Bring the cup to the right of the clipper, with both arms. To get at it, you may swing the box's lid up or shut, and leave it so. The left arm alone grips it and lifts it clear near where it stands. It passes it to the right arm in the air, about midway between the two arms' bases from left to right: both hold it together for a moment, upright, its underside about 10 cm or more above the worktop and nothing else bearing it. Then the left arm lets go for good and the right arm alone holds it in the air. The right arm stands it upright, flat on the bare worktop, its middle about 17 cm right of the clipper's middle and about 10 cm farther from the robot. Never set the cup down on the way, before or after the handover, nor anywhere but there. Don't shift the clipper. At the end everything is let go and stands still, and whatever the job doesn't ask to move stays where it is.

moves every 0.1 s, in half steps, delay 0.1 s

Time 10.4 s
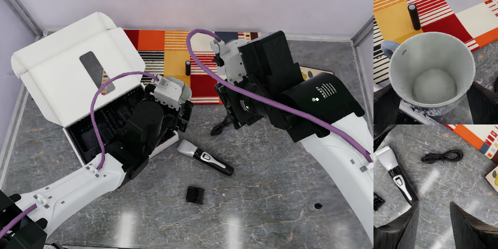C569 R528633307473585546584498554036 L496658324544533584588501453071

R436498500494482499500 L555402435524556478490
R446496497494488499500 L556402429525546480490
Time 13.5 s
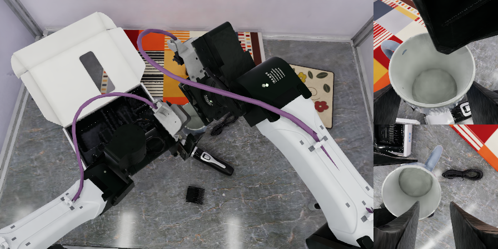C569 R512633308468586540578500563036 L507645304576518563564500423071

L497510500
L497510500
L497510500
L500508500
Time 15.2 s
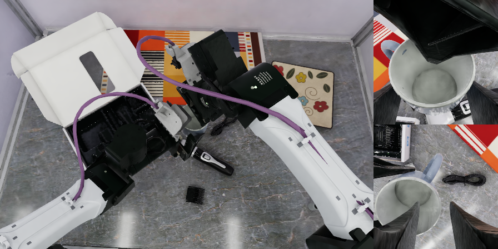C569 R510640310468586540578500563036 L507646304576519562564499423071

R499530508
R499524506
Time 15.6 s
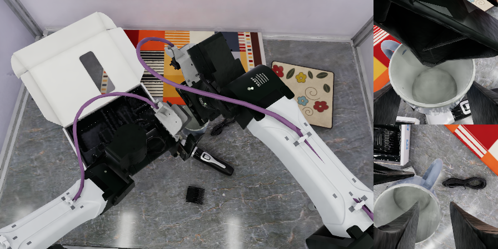C569 R510641311467586540578500563036 L507646304576519562564499423071

R503518500
R504518499
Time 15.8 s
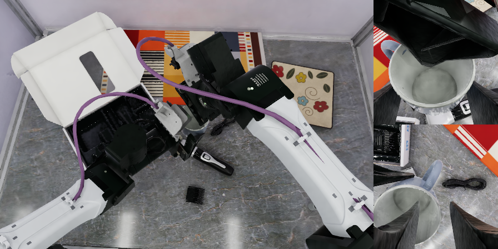C569 R510642311467585540578500563036 L507646304576519562564499423071

R504516499
R504514499
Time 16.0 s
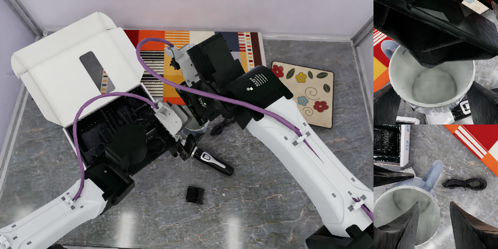C569 R510642311467586540578500563036 L507646304576519562564499423071

R502506499
hold
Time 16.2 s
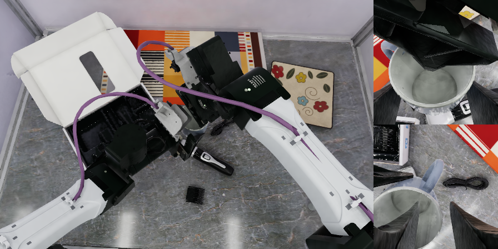C569 R510644311468586539578500563036 L507646304576519562564499423071

hold
hold
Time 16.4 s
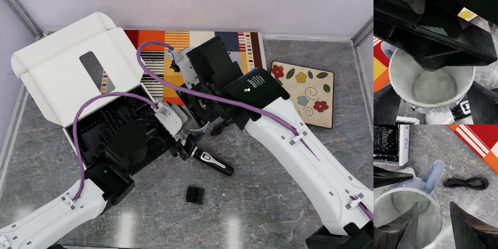C569 R510644311468586539578500563036 L507646304576519562564499423071

R502498499499500498464
R502498499499500498464
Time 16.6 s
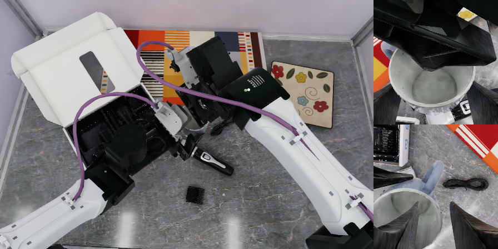C569 R510644311468586540578500563030 L507646304576519562564499423071

R502498499499500498476
R497498497498498501494
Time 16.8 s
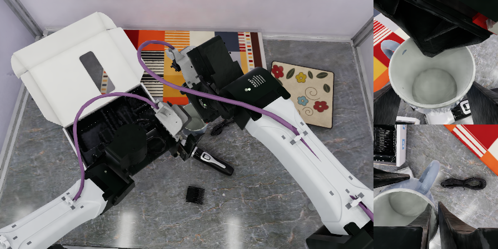C569 R510644312469586540578499562007 L507646304576520562564500423071

R500498497498498501493
R500498497498500501493
R497498497
R497498497
R497498497
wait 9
L498500501499500498516
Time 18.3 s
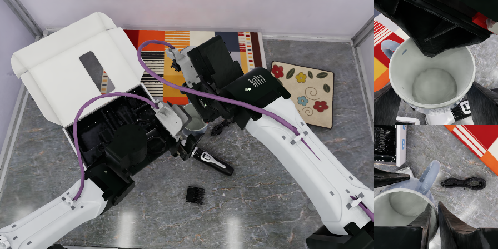C569 R511644312469586540578499562007 L507646304576519562564500423071

L498500501500500500516
L500500500500500500516
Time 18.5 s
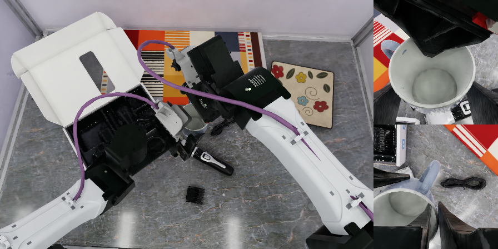C569 R511644311469586539578500563007 L507645304576518563564500423077

R499498506 L499510496
R498494514506502501493 L496518495494500505500
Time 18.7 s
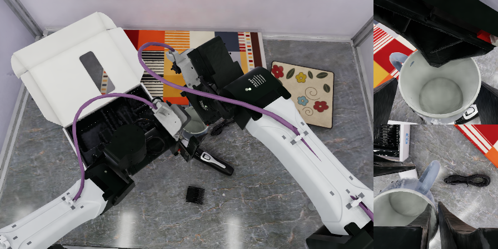C569 R511645310468587537577501563007 L508644304576516563564500423086

R498494514507502499493 L495518497494500505500
R497494513506502501493 L495518497494500505500
R499496511 L498516494494500505500
R499496511 L498516494494500505500
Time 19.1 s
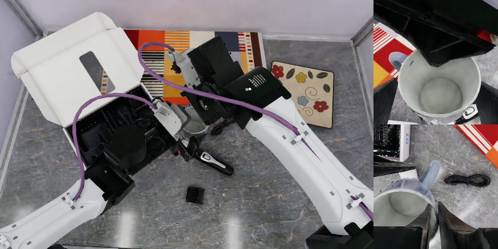C569 R511644310468587537577501563007 L508644304576516563564500423086

R499496511 L474506477
R496496508 L451496462
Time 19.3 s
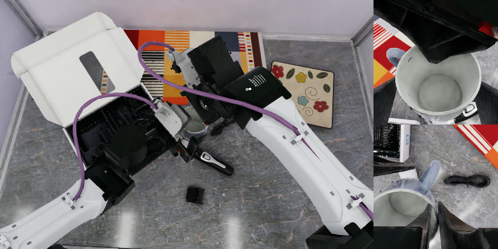C569 R510644310468587538577501563007 L507645304576518562563500423086

R498498507 L432488444
R498500504 L446484456
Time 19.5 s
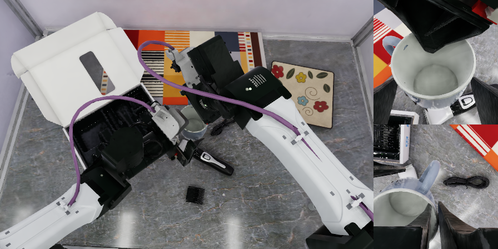C569 R510644311468586538577501563007 L504645300576520562564499423086

R517506502502496499493 L445484460497496503500
R531510501500494497493 L445494457491494508500
